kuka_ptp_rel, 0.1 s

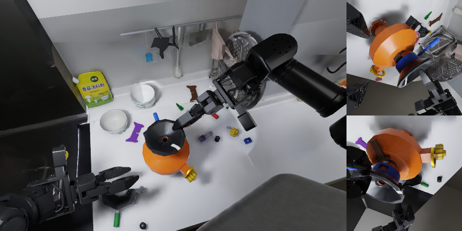R joints -80 -40 68 -76 33 -73 26, 451 -14 221, -5 77 -64, -34 58 74, 13. L joints -114 84 -138 -116 102 18 -40, 360 148 164, 17 -94 -29, -63 -33 71, 80. Camera 143 81 766, 54 -15 -83, -26 -97 0

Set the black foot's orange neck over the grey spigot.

R: PTP_REL {A1 0.33, A2 0.01, A3 -0.15, A4 -0.07, A5 0.57, A6 0.05, A7 -0.36}
R: GRIP(0.0)
L: GRIP(79.3)
